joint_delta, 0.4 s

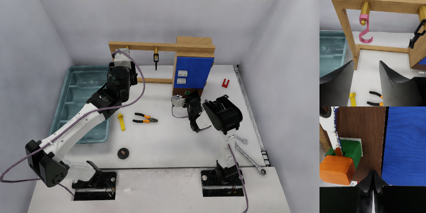R joints 21 121 39 73 21 -86, 468 -222 85, 99 1 -15, 15 -1 99, 0. L joints -40 77 76 -13 -41 -9, 377 135 359, 98 3 -18, 3 -100 1, 44. Camera -167 10 942, 53 -2 -85, -2 -100 1

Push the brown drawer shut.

R514469459511513502500 L500500500500500500501
